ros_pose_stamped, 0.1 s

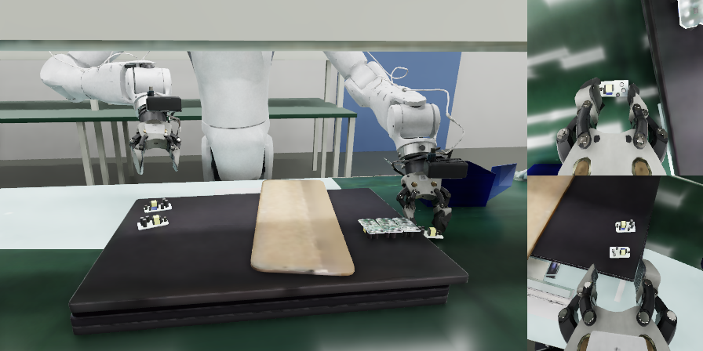R 382 -164 132, 72 17 -67, 28 -96 6, 69. L 508 389 27, 61 -8 -79, -21 -98 -6, 44. Camera 1114 -11 353, -94 10 -31, 10 99 0
right_pose: {position: {x: 0.3817, y: -0.1637, z: 0.1324}, orientation: {x: -0.903, y: -0.141, z: -0.406, w: 0.029}}
right_gripper: {position: 0.0687}
left_pose: {position: {x: 0.5083, y: 0.3887, z: 0.0268}, orientation: {x: 0.940, y: -0.109, z: 0.323, w: 0.007}}
left_gripper: {position: 0.0436}

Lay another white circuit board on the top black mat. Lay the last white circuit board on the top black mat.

right_pose: {position: {x: 0.3808, y: -0.1642, z: 0.1322}, orientation: {x: -0.903, y: -0.142, z: -0.405, w: 0.029}}
right_gripper: {position: 0.0696}
left_pose: {position: {x: 0.5063, y: 0.3905, z: 0.0526}, orientation: {x: 0.939, y: -0.109, z: 0.327, w: 0.005}}
left_gripper: {position: 0.0000}
